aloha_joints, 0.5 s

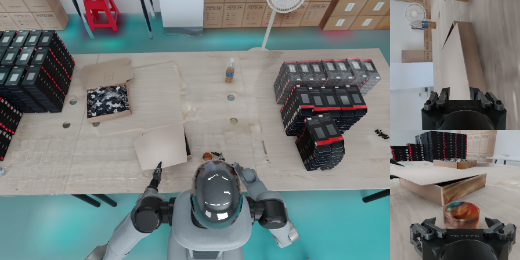R joints -77 66 9 88 7 5 -36, 414 -19 24, 53 79 -31, 83 -55 1, 100. L joints 117 -49 -22 -113 58 14 -15, 354 267 77, 93 -18 -33, -32 6 -94, 43. Camera -149 49 1437, 48 0 -88, -1 -100 -1
[2.048, -0.857, -0.393, -1.972, 1.012, 0.253, -0.259, 0.42, -1.340, 1.157, 0.163, 1.541, 0.114, 0.091, -0.632, 0.99]

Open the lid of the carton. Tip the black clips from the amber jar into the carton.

[2.208, -0.704, -0.618, -2.173, 0.872, 0.201, -0.137, 0.41, -1.316, 1.175, 0.148, 1.512, 0.102, 0.094, -0.629, 0.57]
